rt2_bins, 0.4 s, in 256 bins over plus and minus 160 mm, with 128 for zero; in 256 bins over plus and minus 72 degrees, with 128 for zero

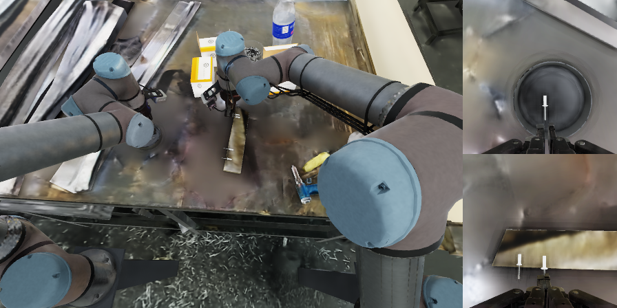R 568 43 63, 0 3 -100, -99 10 0, 1. L 488 333 59, 0 0 -100, 97 23 0, 7. Camera 65 -6 757, 43 5 -90, 5 -100 -3

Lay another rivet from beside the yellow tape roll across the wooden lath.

0 128 128 128 128 128 128 255 128 128 128 128 128 128 236
